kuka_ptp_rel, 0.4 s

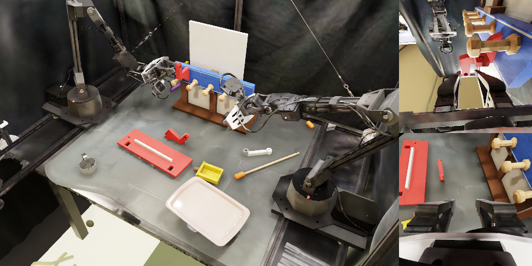R joints -11 -28 54 -16 18 13, 79 -138 169, 22 70 -68, 97 -21 10, 32. L joints 53 8 58 -130 90 -18, 178 129 233, 1 -96 27, 100 1 0, 30. Camera -682 -461 855, 64 36 -68, 49 -87 0

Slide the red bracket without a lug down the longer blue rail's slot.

R: PTP_REL {A1 -0.19, A2 18.94, A3 -2.49, A4 -2.98, A5 -22.96, A6 0.62}
R: GRIP(33.4)
L: PTP_REL {A1 7.19, A2 -1.59, A3 2.52, A4 9.20, A5 2.16, A6 2.38}
L: GRIP(30.8)
